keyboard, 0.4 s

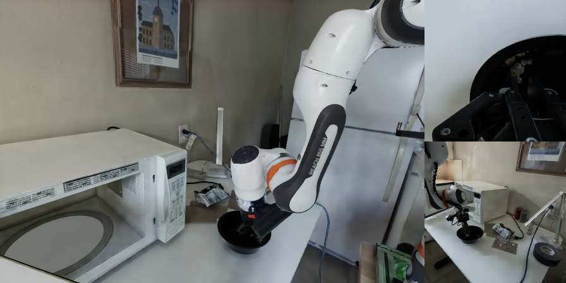R 177 485 588, 24 93 29, -80 36 -47, 19. Camera 522, 2 27 96, 100 -6 0

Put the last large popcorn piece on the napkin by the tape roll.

-
